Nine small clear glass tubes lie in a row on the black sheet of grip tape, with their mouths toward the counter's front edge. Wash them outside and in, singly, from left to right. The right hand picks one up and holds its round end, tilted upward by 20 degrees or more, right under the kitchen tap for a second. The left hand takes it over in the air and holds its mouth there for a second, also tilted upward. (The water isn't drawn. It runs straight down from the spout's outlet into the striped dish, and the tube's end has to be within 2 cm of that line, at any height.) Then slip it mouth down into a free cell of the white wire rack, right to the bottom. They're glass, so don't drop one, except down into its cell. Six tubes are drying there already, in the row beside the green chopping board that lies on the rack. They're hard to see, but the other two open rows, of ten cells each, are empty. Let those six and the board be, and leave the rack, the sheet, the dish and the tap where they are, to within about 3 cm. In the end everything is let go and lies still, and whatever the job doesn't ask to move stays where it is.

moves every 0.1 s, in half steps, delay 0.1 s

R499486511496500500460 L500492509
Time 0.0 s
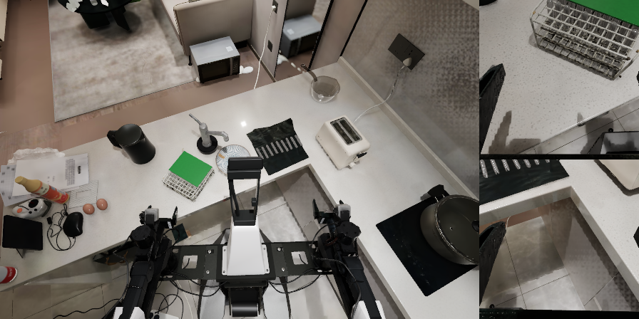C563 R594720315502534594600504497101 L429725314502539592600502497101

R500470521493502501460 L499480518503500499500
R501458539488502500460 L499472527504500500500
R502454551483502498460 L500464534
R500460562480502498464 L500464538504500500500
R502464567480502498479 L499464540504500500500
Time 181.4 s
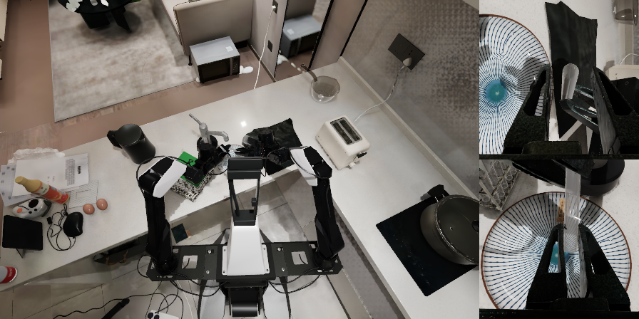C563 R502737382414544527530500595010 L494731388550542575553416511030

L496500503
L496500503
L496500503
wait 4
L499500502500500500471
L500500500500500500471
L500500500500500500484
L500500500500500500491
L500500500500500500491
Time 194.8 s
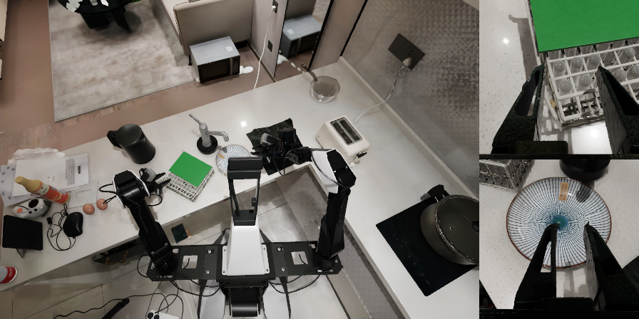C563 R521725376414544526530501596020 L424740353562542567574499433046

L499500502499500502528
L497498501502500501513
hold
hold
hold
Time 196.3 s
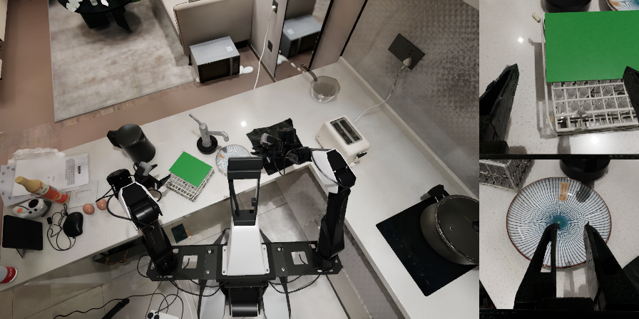C563 R521725376414544526530501596020 L424723354552541575582499443080

hold
hold
hold
hold
hold
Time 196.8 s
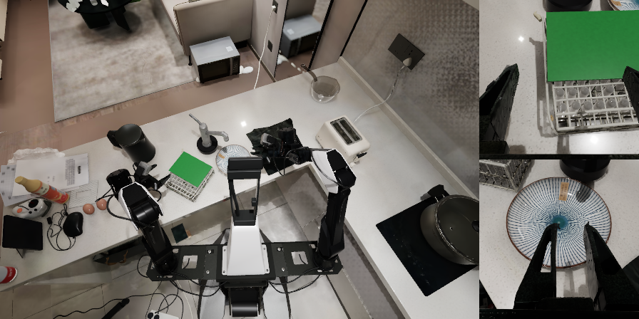C563 R521725376414544526530501596020 L424723354551542575583499444080

hold
hold
hold
hold
hold
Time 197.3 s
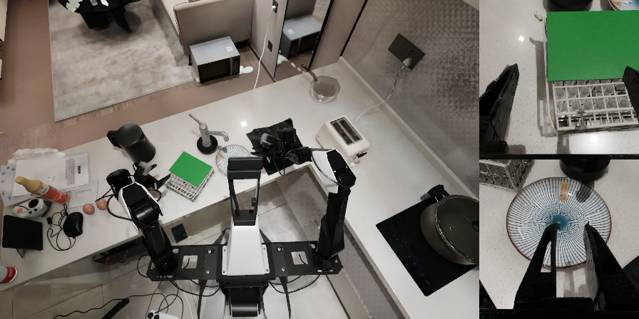C563 R521725376414544526530501596020 L423723354551542575583499444080

hold
hold
hold
hold
hold
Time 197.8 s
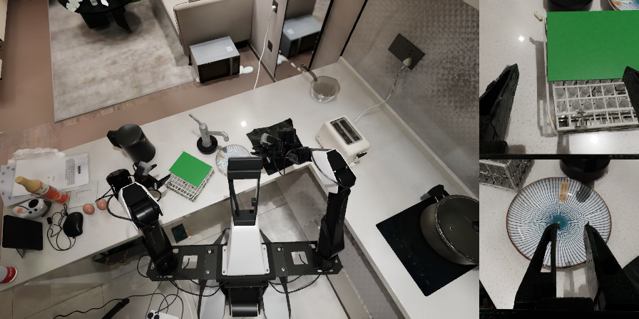C563 R521725376414544526530501596020 L423723354551542575583499444080

done
